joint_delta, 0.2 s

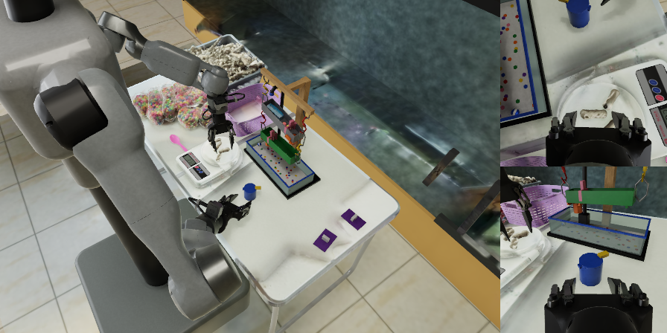R joints -54 42 -53 88 42 24 32, 347 -119 39, 77 39 -50, 46 -89 1, 56. L joints 21 -56 44 -74 14 19 59, 408 116 45, -7 -25 -97, -97 23 1, 61. Camera -15 -706 1059, 35 53 -77, 83 -55 0

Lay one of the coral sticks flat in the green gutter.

L500499501498504505499488
